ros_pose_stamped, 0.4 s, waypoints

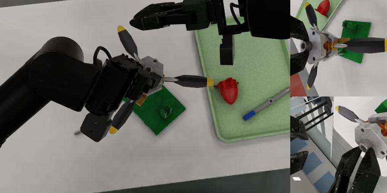R 560 36 315, 15 92 -36, -71 35 61, 25. L 466 19 229, 40 -32 -86, 63 78 0, 24. Camera 151 55 1082, 28 -3 -96, -10 -99 0
right_pose: {position: {x: 0.5597, y: 0.0356, z: 0.3148}, orientation: {x: -0.283, y: 0.774, z: 0.495, w: 0.275}}
right_gripper: {position: 0.0250}
left_pose: {position: {x: 0.4659, y: 0.0192, z: 0.2294}, orientation: {x: 0.321, y: 0.910, z: -0.086, w: 0.249}}
left_gripper: {position: 0.0239}

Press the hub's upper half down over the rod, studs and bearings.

right_pose: {position: {x: 0.5597, y: 0.0356, z: 0.3146}, orientation: {x: -0.283, y: 0.774, z: 0.495, w: 0.276}}
right_gripper: {position: 0.0256}
left_pose: {position: {x: 0.4649, y: 0.0193, z: 0.2234}, orientation: {x: 0.322, y: 0.910, z: -0.086, w: 0.248}}
left_gripper: {position: 0.0113}
